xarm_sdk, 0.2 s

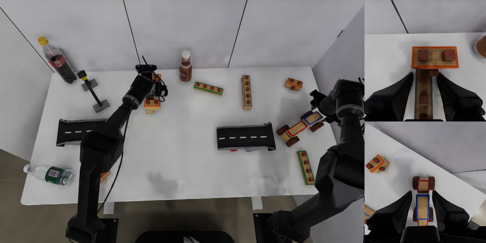R 376 -505 111, 18 -22 -96, -87 -49 -5, 47. L 558 138 23, 51 1 -86, 0 -100 -1, 52. Camera 2 13 852, 43 -1 -90, -2 -100 0
right.set_servo_cartesian([375.7, -505.3, 110.9, -177.2, -15.9, -61.2])
right.set_gripper_position(400)
left.set_servo_cartesian([557.7, 137.7, 22.9, -179.3, -30.4, -0.4])
left.set_gripper_position(440)

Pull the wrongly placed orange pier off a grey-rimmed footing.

right.set_servo_cartesian([375.6, -505.3, 110.8, -177.2, -16.0, -61.2])
right.set_gripper_position(406)
left.set_servo_cartesian([558.0, 138.6, 23.0, -179.3, -30.5, -0.4])
left.set_gripper_position(169)
